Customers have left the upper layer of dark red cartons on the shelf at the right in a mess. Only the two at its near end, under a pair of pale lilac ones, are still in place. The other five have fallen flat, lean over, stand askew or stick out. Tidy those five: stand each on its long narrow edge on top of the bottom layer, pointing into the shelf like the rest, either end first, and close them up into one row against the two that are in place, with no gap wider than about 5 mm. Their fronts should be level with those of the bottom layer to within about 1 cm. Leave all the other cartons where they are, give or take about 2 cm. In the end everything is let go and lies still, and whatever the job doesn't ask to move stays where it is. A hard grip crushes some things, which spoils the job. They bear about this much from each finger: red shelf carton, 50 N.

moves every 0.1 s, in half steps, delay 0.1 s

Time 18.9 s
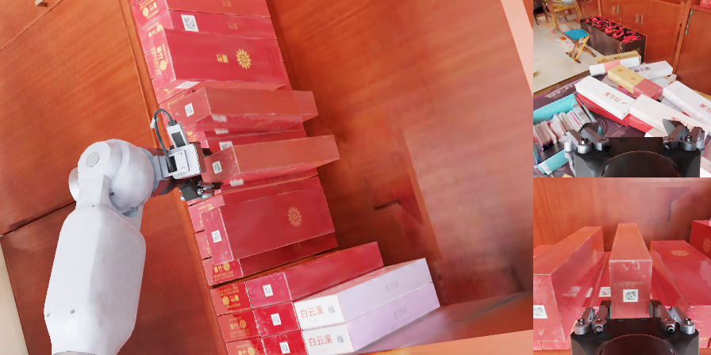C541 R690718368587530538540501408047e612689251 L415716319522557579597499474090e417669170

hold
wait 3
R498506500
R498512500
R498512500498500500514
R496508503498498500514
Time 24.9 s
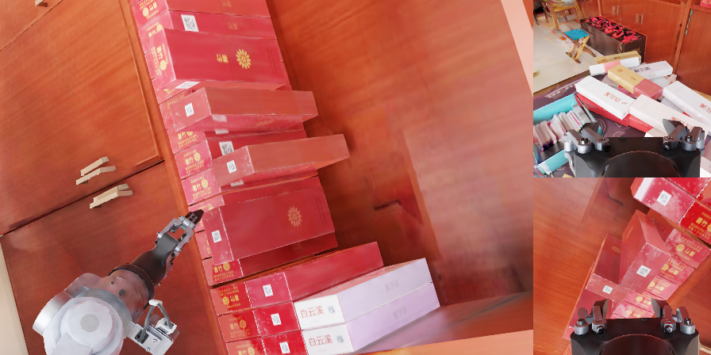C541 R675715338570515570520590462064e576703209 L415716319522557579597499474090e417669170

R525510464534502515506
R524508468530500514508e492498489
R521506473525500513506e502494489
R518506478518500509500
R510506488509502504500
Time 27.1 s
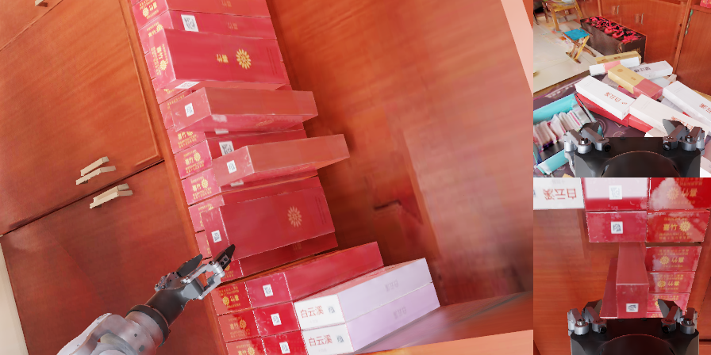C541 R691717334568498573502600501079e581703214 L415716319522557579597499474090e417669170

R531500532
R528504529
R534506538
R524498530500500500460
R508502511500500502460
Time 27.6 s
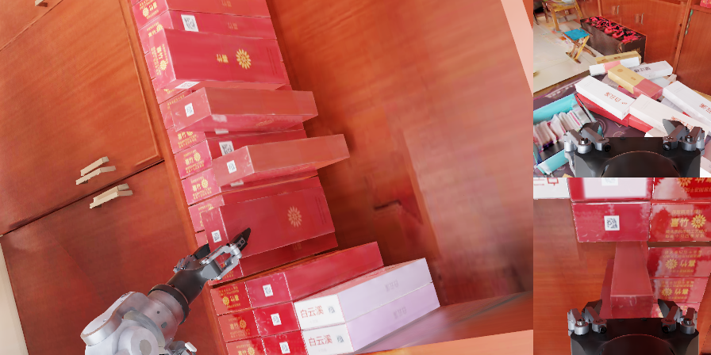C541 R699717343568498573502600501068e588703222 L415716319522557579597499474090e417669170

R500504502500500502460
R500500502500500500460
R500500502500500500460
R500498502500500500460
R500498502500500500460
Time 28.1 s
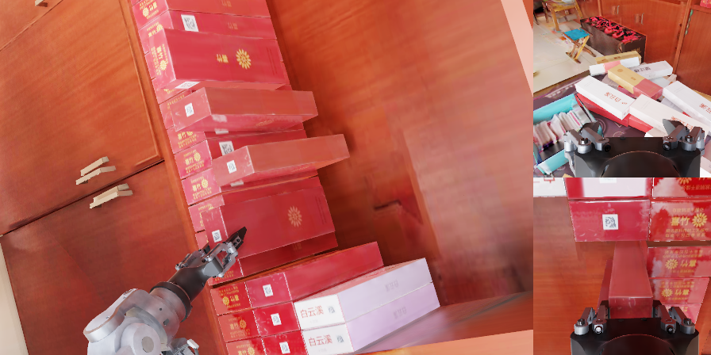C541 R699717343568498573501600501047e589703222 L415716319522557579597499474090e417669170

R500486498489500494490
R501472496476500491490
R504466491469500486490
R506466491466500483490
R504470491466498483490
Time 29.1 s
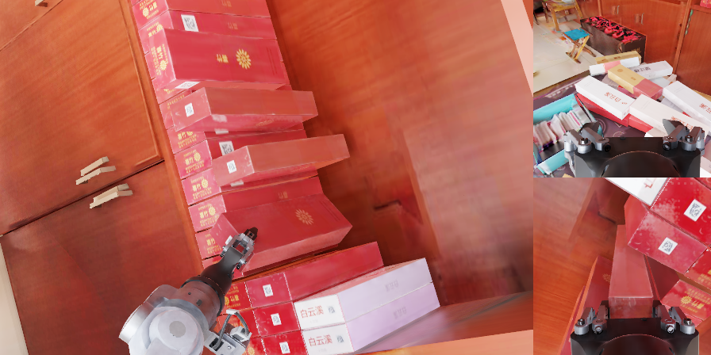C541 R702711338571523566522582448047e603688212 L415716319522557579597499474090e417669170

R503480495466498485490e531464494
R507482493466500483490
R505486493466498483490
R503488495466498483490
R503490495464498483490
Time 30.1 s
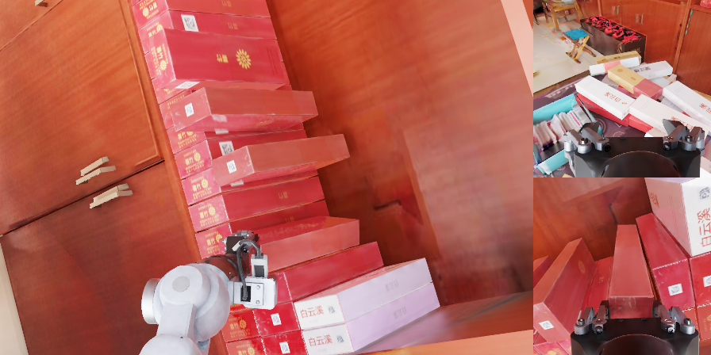C541 R705709333579541545538525411047e620668214 L415716319522557579597499474090e417669170

R502496498480498490490
R504498497480498490490e511488514
R507500493473500487490e517482521
R504496499480500490490
R503494504493498495490
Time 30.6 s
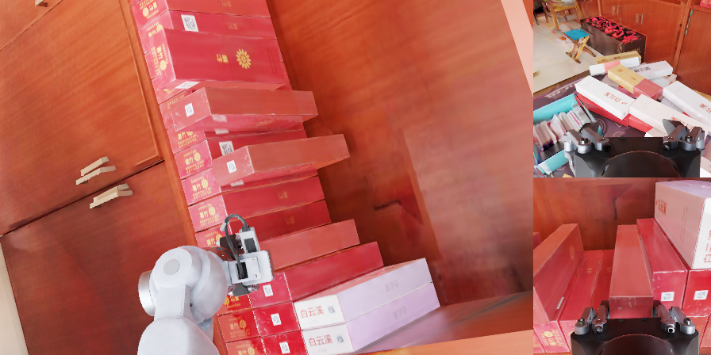C541 R705710331583542536539501408047e625662217 L415716319522557579597499474090e417669170

R502494502
R502494502
R502494502
R502494502
R502494502
R502496502
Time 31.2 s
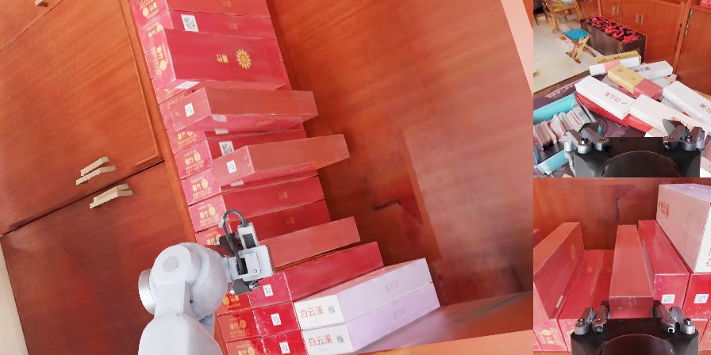C541 R705710332583542536540501408047e625661218 L415716319522557579597499474090e417669170

hold
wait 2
R501506494
R503514487
R507516482
R509510482
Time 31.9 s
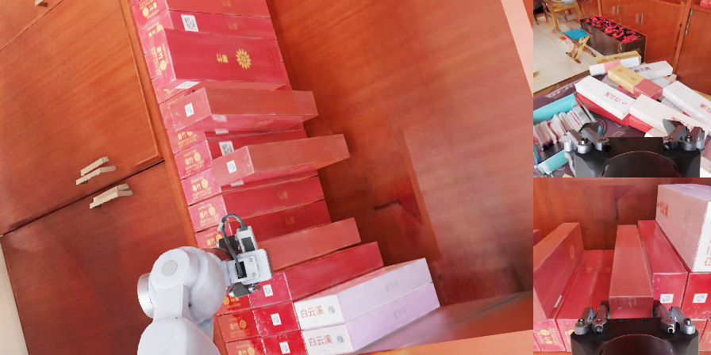C541 R706711330583542537540501409047e625661217 L415716319522557579597499474090e417669170

R503504487500502498514
R501504494500502498513
R499506496500500500511
R497510496
R499510494
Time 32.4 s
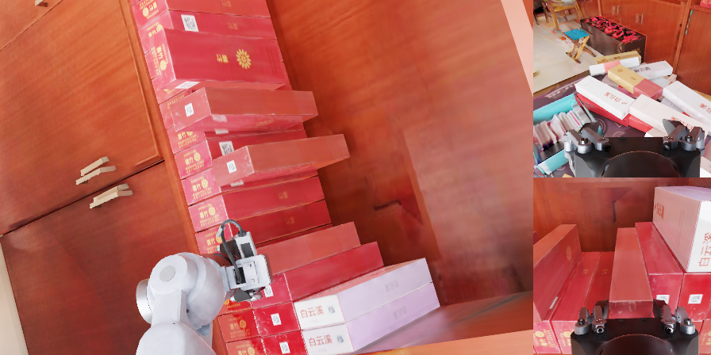C541 R707711329584540537540501408059e624662216 L415716319522557579597499474090e417669170

R499510494
R499508496
R470506486
R442504477
R454502487
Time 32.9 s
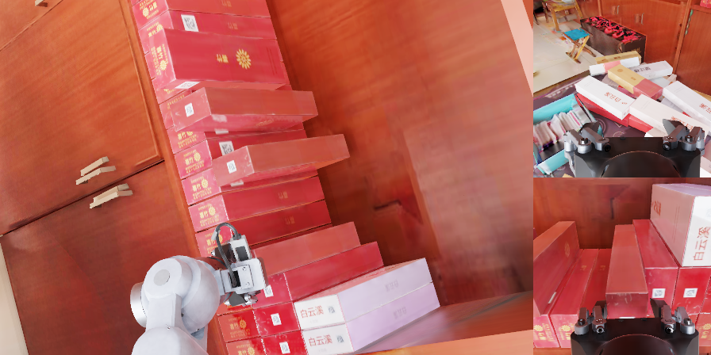C541 R701712326584541536540500408059e623662213 L415716319522557579597499474090e417669170

R455496491
R443494481500500502500
R455498489
R482496502500500500467
R497498505500500498467
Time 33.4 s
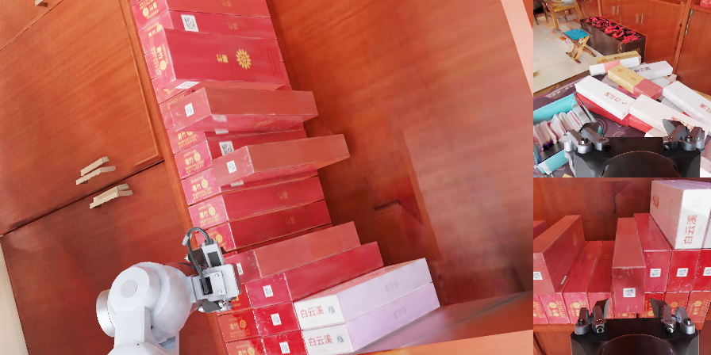C541 R692712323583542536539500408049e620663209 L415716319522557579597499474090e417669170

R504498509500498500478
R510496510502500500494
R525494513e503508514
R535496519
R542496518
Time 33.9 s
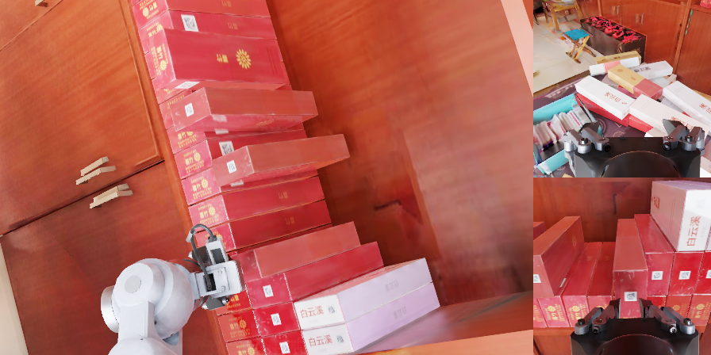C541 R696712325583542536540501408027e621664211 L415716319522557579597499474090e417669170

R542498518
R542498518
R542498518
R536496515
R527498511
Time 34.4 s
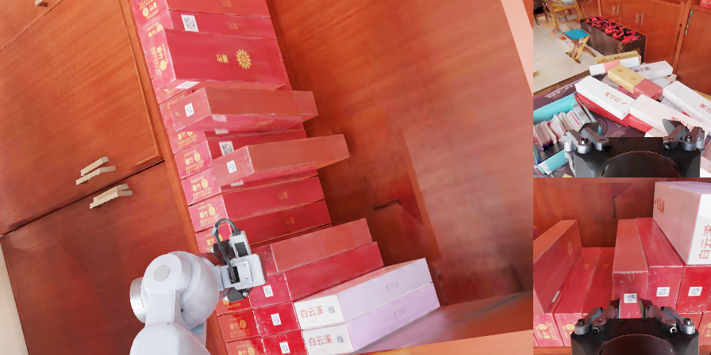C541 R706712329583542536540501408026e624663216 L415716319522557579597499474090e417669170

R502494502
R483488495
R483490495
R476482493
R462472485
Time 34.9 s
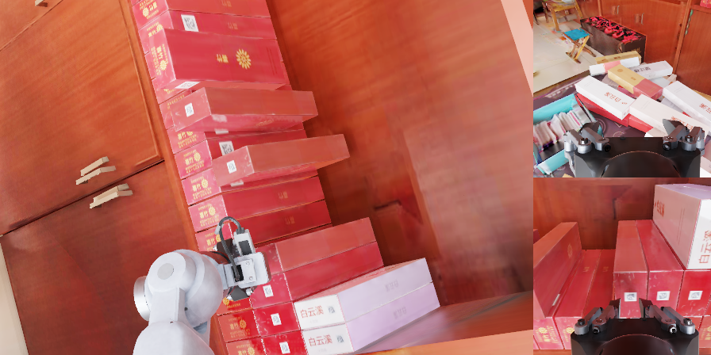C541 R704710328584542536539500408026e623663215 L415716319522557579597499474090e417669170

R472478493
R490492500e493508493
Re496508499
hold
R499496504
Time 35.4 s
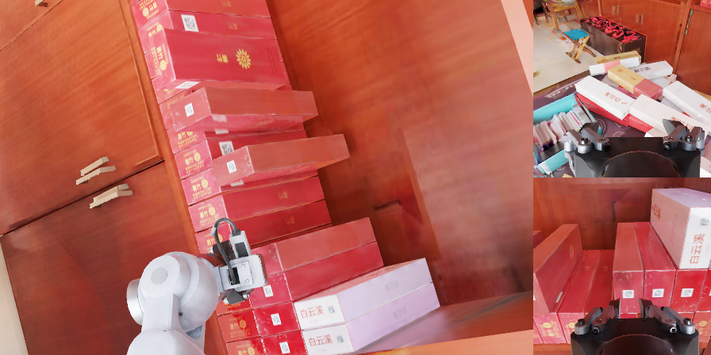C541 R700708327584542536539500408026e622664213 L415716319522557579597499474090e417669170

R499496504
R499496504
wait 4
R482496524498500502508
R465492546498500502508
R455486560498500502506
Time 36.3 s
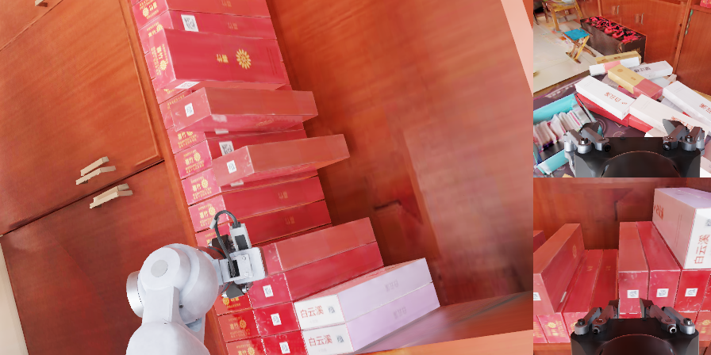C541 R696706333583543535539500408033e624663218 L415716319522557579597499474090e417669170

R469496539
R470492541500500502508
R461496547498502502507
R455488560500502502505
R471494539e506506540
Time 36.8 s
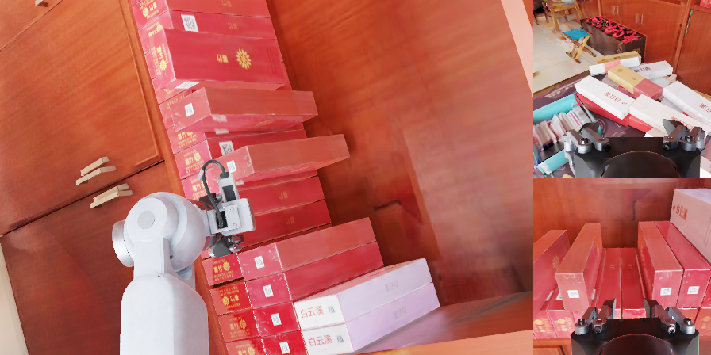C541 R687704345583545534538501407041e628662230 L415716319522557579597499474090e417669170

R473494538500500500507e502510538
R463498547498502502507
R455492558498500502505
R471492539
R471496539500502502507
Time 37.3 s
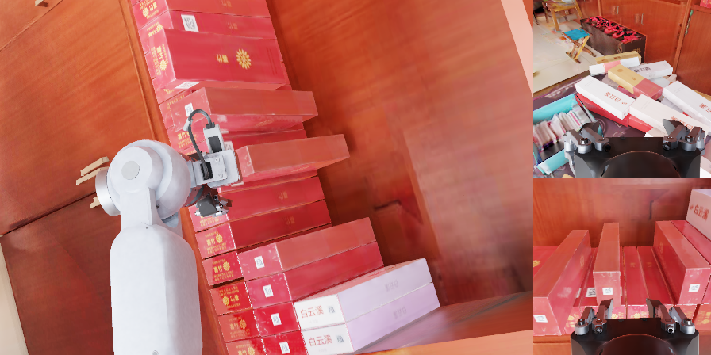C541 R679701355582546534538500407048e628665242 L415716319522557579597499474090e417669170

R463498547498502502506
R455494558
R471494539500502502500
R471496539501502504507
R463494548498502502507
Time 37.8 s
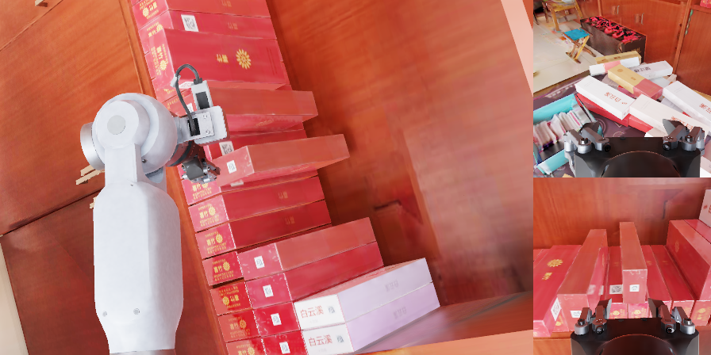C541 R671699366582547532536501407055e624672254 L415716319522557579597499474090e417669170

R456496554498500502505
R469498539e470532545
R478496531500502502506e471528539
R477498529500502502506
R477498527
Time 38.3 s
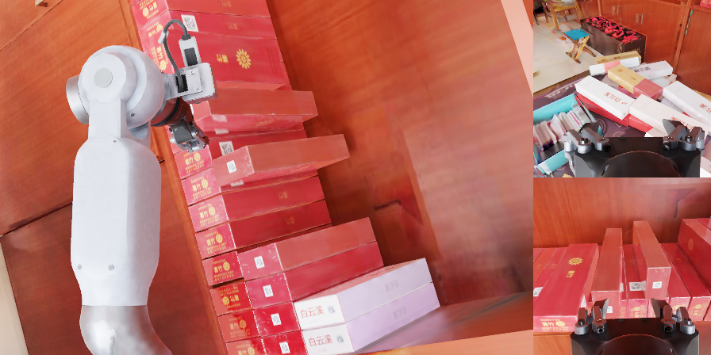C541 R662697377582548532536501407065e617678267 L415716319522557579597499474090e417669170

R482502520498502502500
R485502517
R489500515
R490502510e480516514
R492502510e479518515
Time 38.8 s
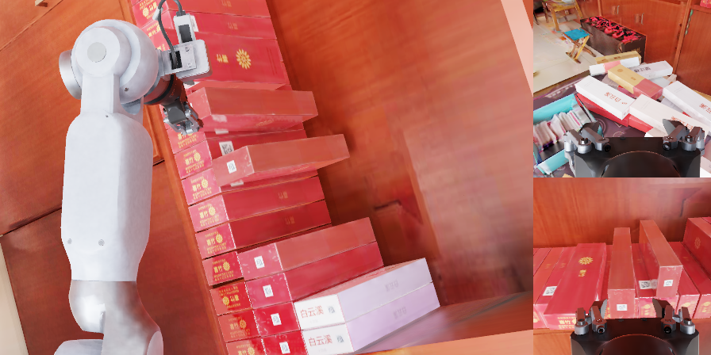C541 R659697381582549531535500406066e614680272 L415716319522557579597499474090e417669170

R492504510
R493500507
R491500508
R493504506
R496504503e487512505
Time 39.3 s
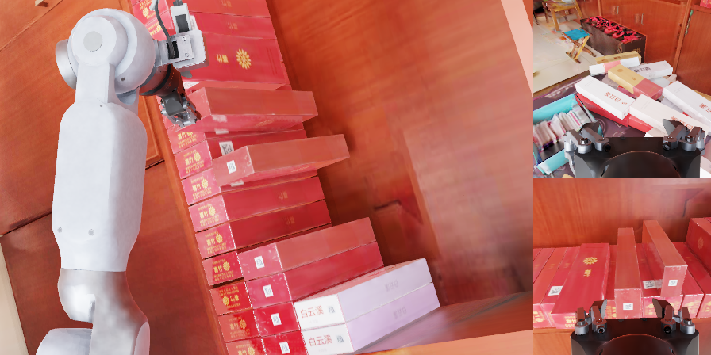C541 R658697383582549531535501406066e611682274 L415716319522557579597499474090e417669170

R498504500e489512504
R498508498
R500506498
R498504500
R498504500
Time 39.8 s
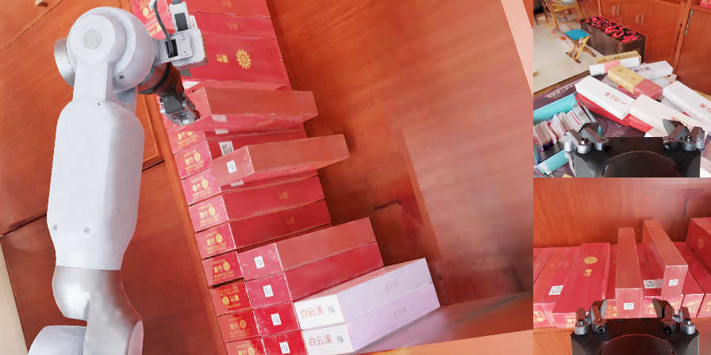C541 R657697383582549531535501406066e610683275 L415716319522557579597499474090e417669170

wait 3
R524516507
R548532517
R547528511
R549524510
R555528517e490504512
R560530512e489506515
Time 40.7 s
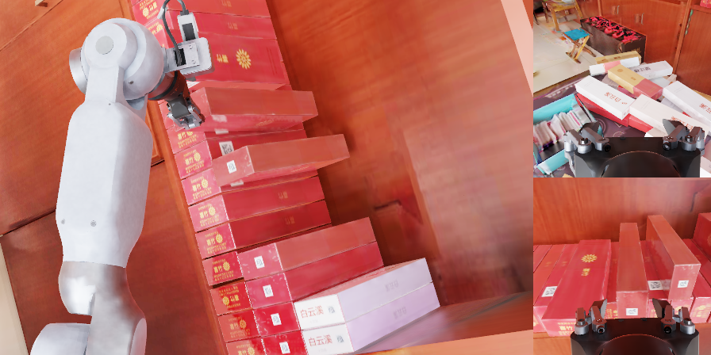C541 R669704388582548531536501407066e610682276 L415716319522557579597499474090e417669170

R552532514
R532516506498502502460
R510504500498502500460
R500496502500500500460
R500496500500500500460
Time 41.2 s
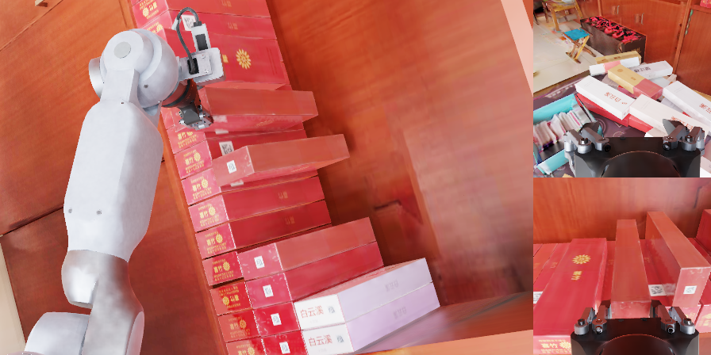C541 R675709390581550530535500406047e609682278 L415716319522557579597499474090e417669170

R500496500500500500460
R500496500500500500460
R506490489
R512484477502498500490
R521488461502494500490
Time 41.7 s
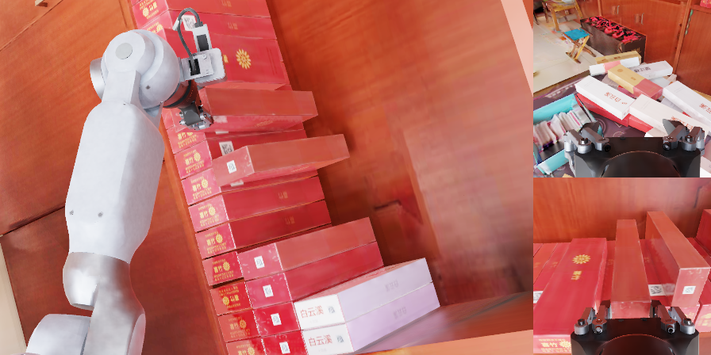C541 R676708388581550531536500407047e610682275 L415716319522557579597499474090e417669170

R523490452500492498490
R523492452500494498490e520502441
R518492459e514504450
R519492463
R519492465
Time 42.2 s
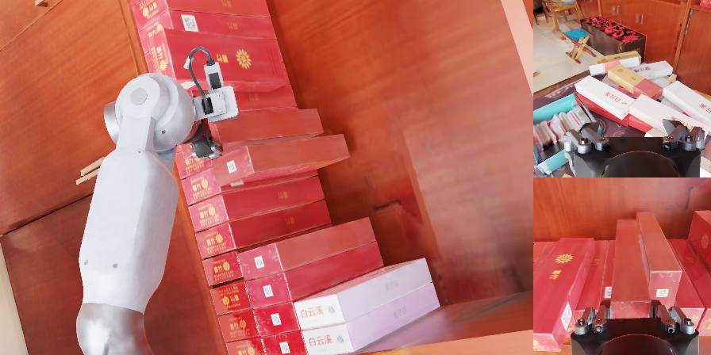C541 R680708377579551534540500408047e616682262 L415716319522557579597499474090e417669170

R522492459
R528492447
R531492445
R530492447
R527494452e505498454
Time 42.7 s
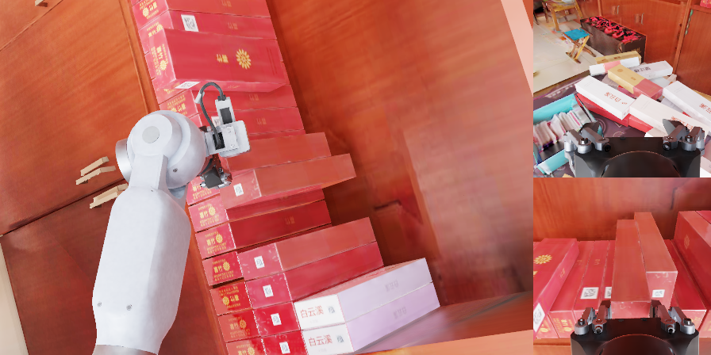C541 R686708364579551535540500408047e619680250 L415716319522557579597499474090e417669170

R522494459e500502461
R517494466
R512494479
R513492483
R511492483
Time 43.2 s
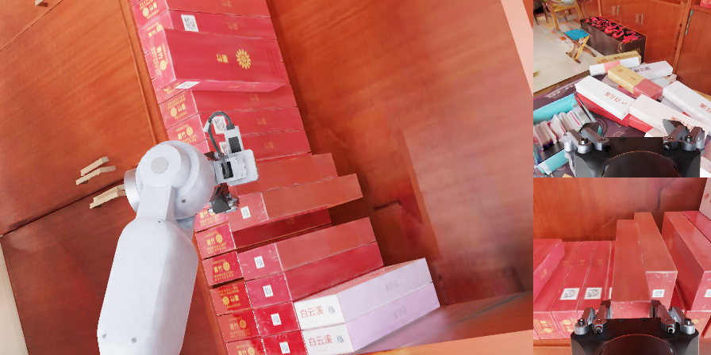C541 R689708358579551535540501408047e620679243 L415716319522557579597499474090e417669170

R512492481
R511492485
R510492488
R510494488
R510494488
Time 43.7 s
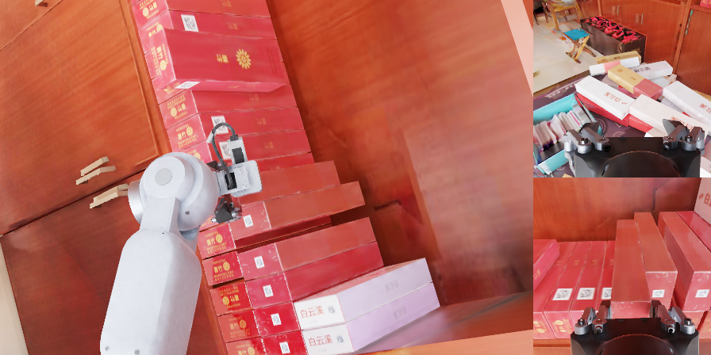C541 R690708355579551535540501408047e620678240 L415716319522557579597499474090e417669170

R510492488
R507492493
R505492497
R504494499
R504492499
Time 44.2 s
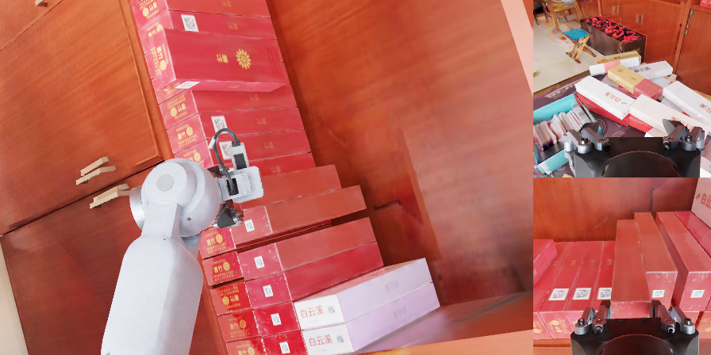C541 R691708353579551535540500408047e620678239 L415716319522557579597499474090e417669170

R504494499
R504494499
hold
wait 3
R502502489
R502504481
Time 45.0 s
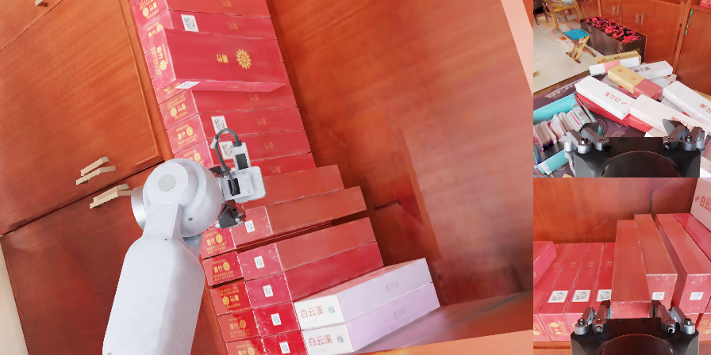C541 R692707352580550534540500408047e621678238 L415716319522557579597499474090e417669170

R504506481
R503508485
R502508491500500500514
R499506496500500500514
R498506498500500502511
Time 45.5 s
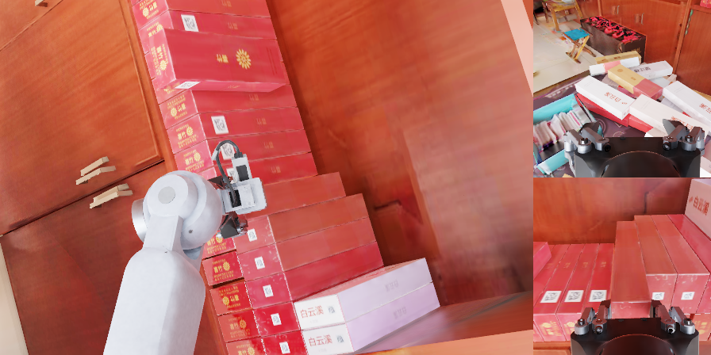C541 R693706349580549535539500408056e620678235 L415716319522557579597499474090e417669170

R496512499
R494512499
R494514499
R496512499
R474516491
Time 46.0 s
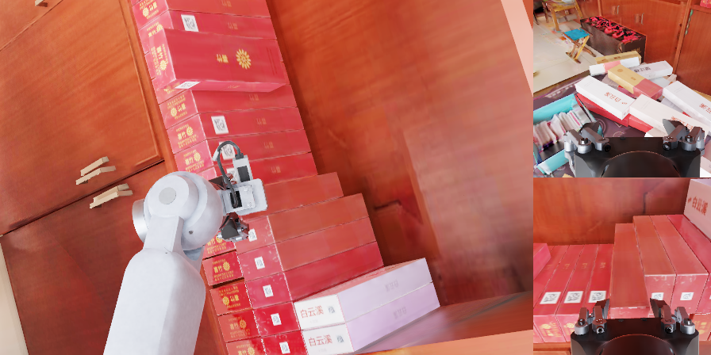C541 R693707349580549535539501408059e620678234 L415716319522557579597499474090e417669170

R452520483
R441518482
R443514483
R466508493500498500468
R488504502500498500468
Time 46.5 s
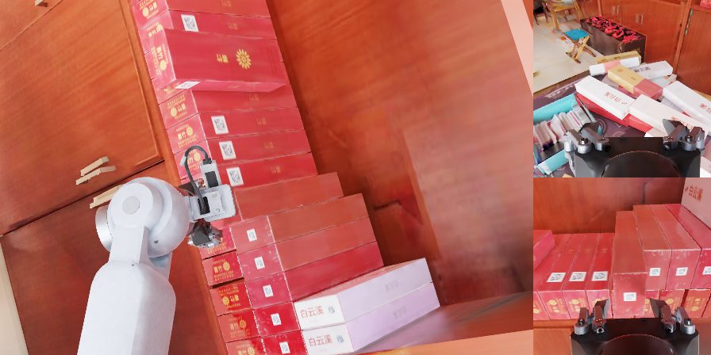C541 R681712345579550535540500408040e617681231 L415716319522557579597499474090e417669170

R505498505500500498478
R509498506500500498494e496506509
R525496513e499504515
R539500519
R547496519
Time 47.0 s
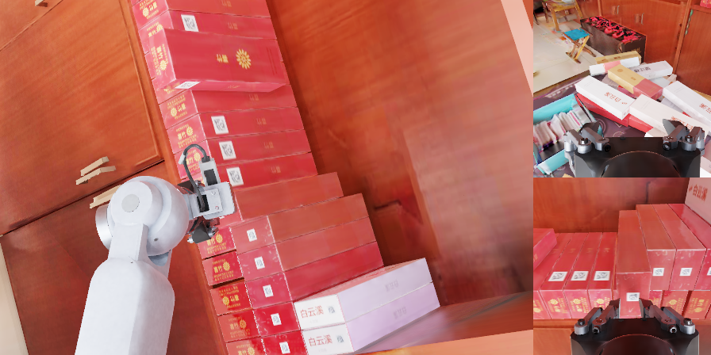C541 R685712348579550535541500409027e617681233 L415716319522557579597499474090e417669170

R548496517
R548498517
R548498517
R537498513
R528498508
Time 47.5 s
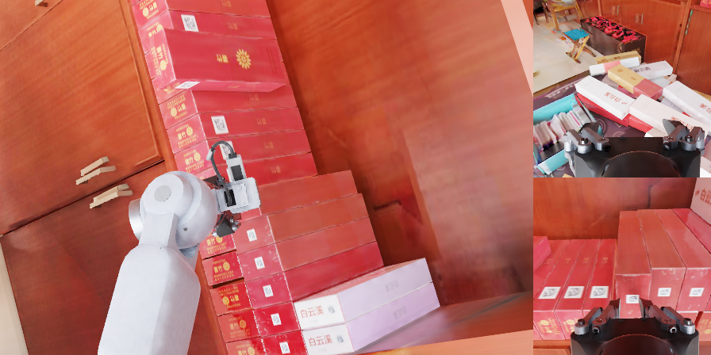C541 R696712352580549535540500408027e619679237 L415716319522557579597499474090e417669170

R502494502
R484488493
R485490495
R476484491
R462474483
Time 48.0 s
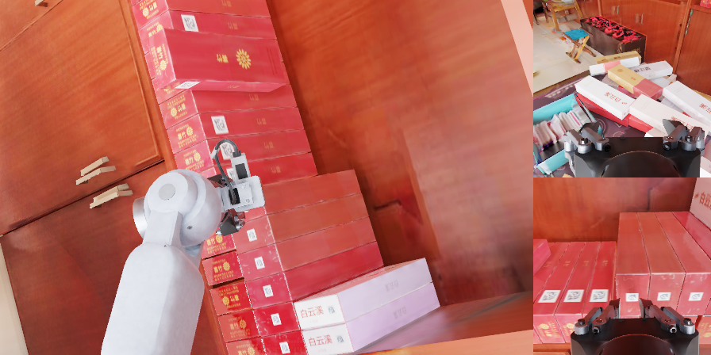C541 R694710351580549534540500408027e620679237 L415716319522557579597499474090e417669170

R472480492
R490492500
hold
hold
R486504513516502507504
R475506528533502512500
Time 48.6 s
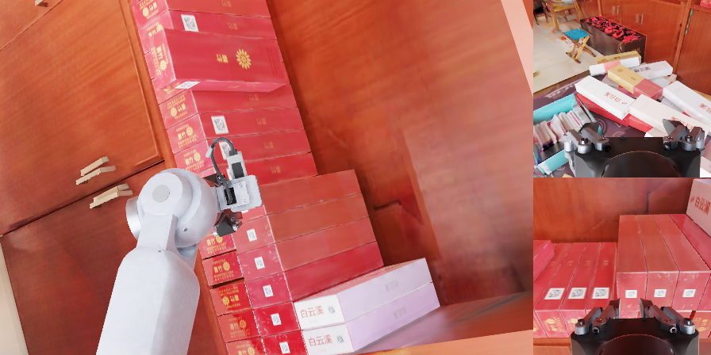C541 R690707351579549536540504408028e618681235 L415716319522557579597499474090e417669170

R471506537537502513508
R472504534535504513506
R471502537537502513509
R471502537537502513507
R470504535537504513509
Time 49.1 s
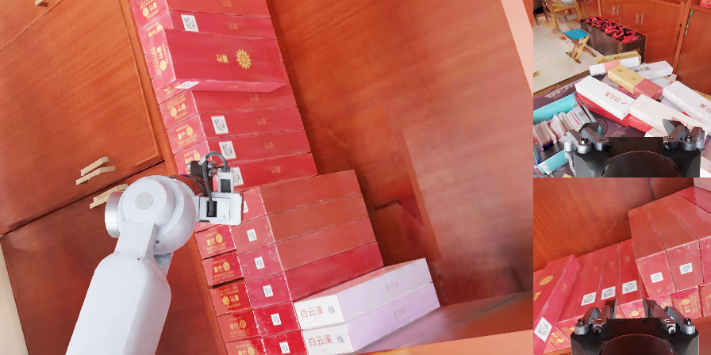C541 R682710360574543551535539415040e609691235 L415716319522557579597499474090e417669170

R469504537537504513506
R467506539535502513508
R468506541535502513506
R466508542537504513509e441544520
R464510542537504513506e437542523
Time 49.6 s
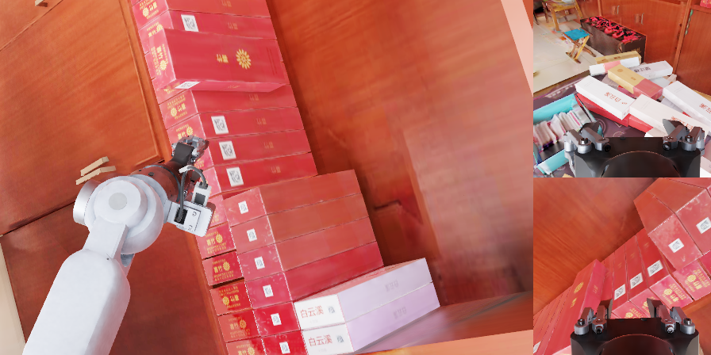C541 R673711371571532562527569433052e597701238 L415716319522557579597499474090e417669170

R464510542535502513509
R464508542535502513506
R462512545535504513509
R462514545535502513506
R463512547535502513509
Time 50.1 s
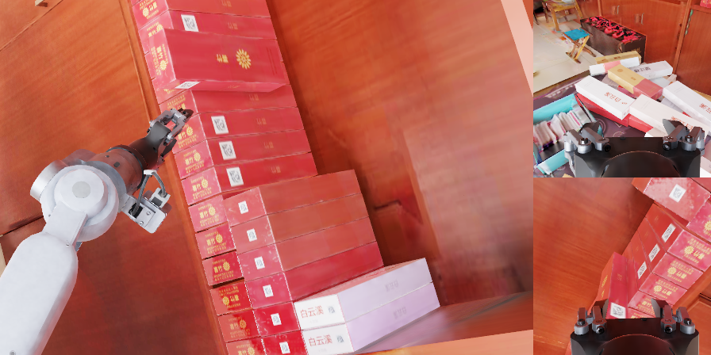C541 R662713383569516570516592463066e581709246 L415716319522557579597499474090e417669170

R464514544535504513506
R464512542533502512508
R470514535527502511506
R479508527520504510500
R491504514511502506500e504498511
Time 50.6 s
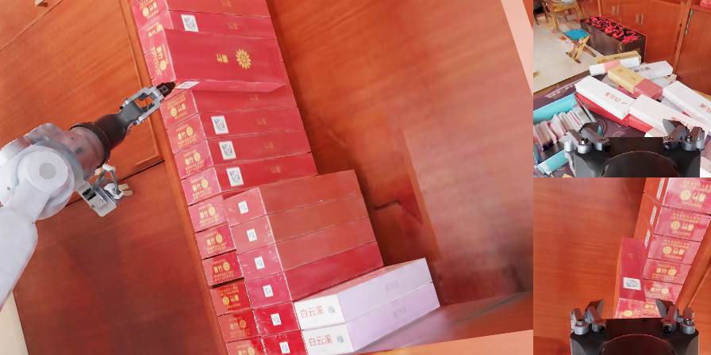C541 R654715392570505571506599487075e570713254 L415716319522557579597499474090e417669170

R493502514509502504505e515496505
R493502514511502502505
R485504517511500502500
R490504512509500502500
R494502509507500503500e511496504
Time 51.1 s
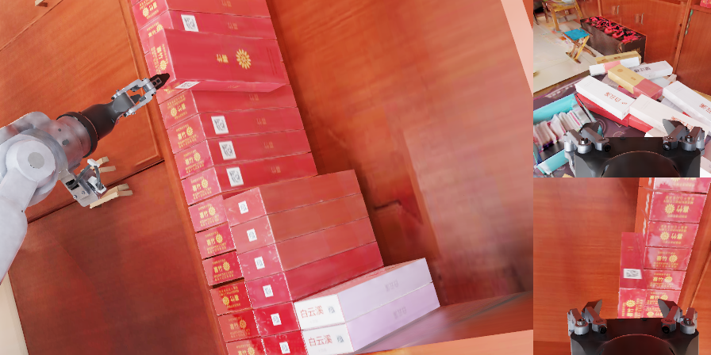C541 R652716395570501571504600495080e570712256 L415716319522557579597499474090e417669170

R494502509507500503500e515496503
R494500509506500501500
R494504509507502503500
R495500507
Re510498500
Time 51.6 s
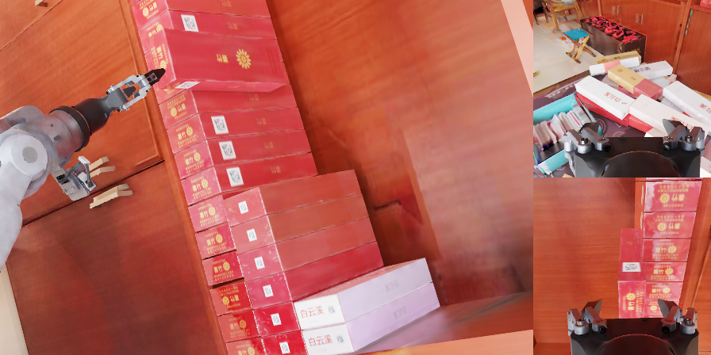C541 R650717397571498571502600501080e570712258 L415716319522557579597499474090e417669170

Re514496497
hold
hold
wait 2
R522504520
R543506542
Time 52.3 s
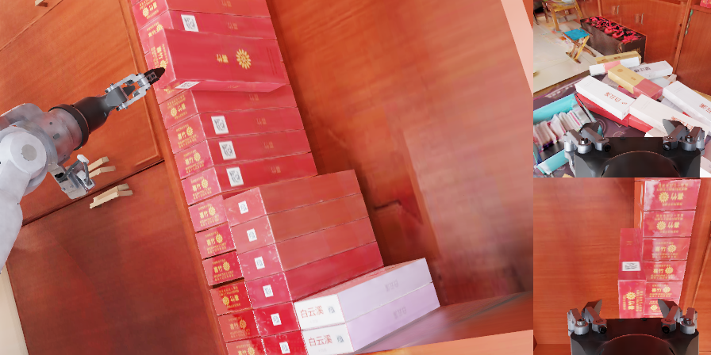C541 R652717398571498571502600501080e572711261 L415716319522557579597499474090e417669170

R541502543
R541504541
R545506548
R534500534
R529500531
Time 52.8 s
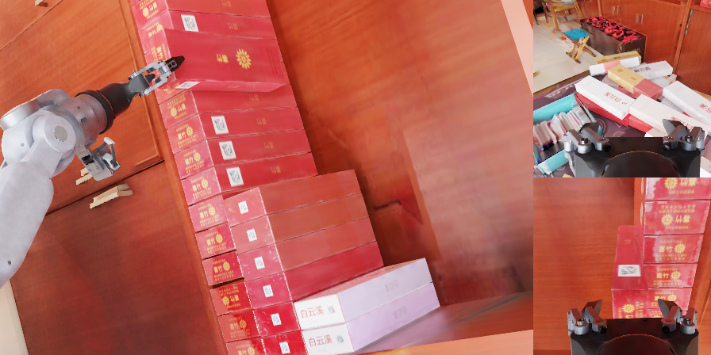C541 R663718409571498570502600501080e577706273 L415716319522557579597499474090e417669170

R535502540
R526496527500500500460
R508500509500500500460
R496504503500498500460
R497500505500498502460
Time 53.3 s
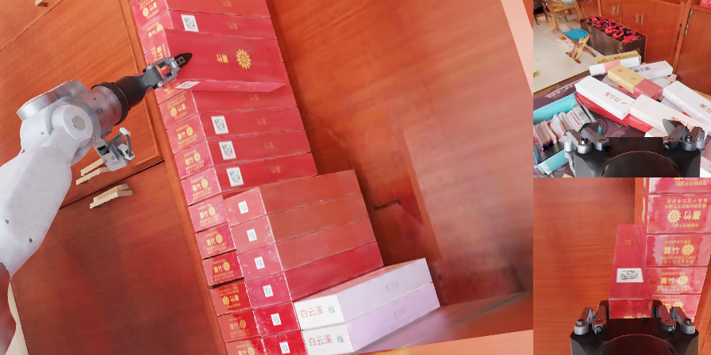C541 R667718413571498570502600501046e579703279 L415716319522557579597499474090e417669170

R497500505500498502460
R498500502500498500460
R498500502500500500460
R503486493489500496490
R507472484476500491490
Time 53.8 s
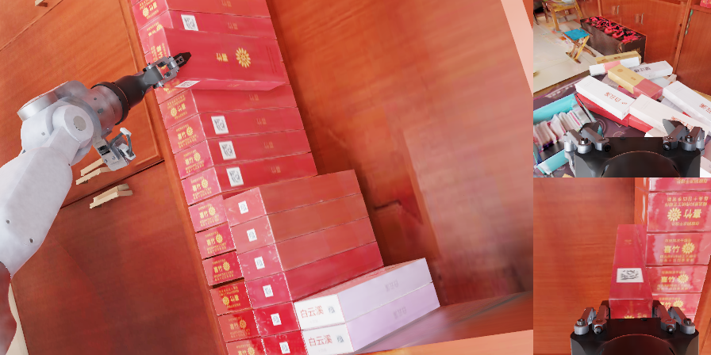C541 R667717413570502571503600494046e582703275 L415716319522557579597499474090e417669170

R516466470469498488490
R522466459467498486490
R525470454466498483490
R524474456468498482490
R522476459468498482490
